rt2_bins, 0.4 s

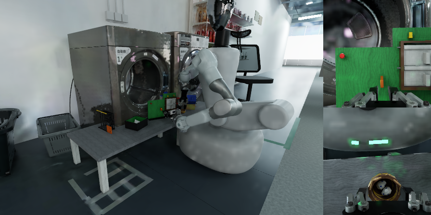R 283 23 306, 6 5 -100, 2 100 5, 61. L 347 188 325, 94 -34 1, -34 -94 0, 20. Camera -569 1156 758, 67 -68 -29, -71 -70 1

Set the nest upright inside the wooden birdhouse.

0 119 82 157 127 129 146 103 128 128 128 128 128 128 204
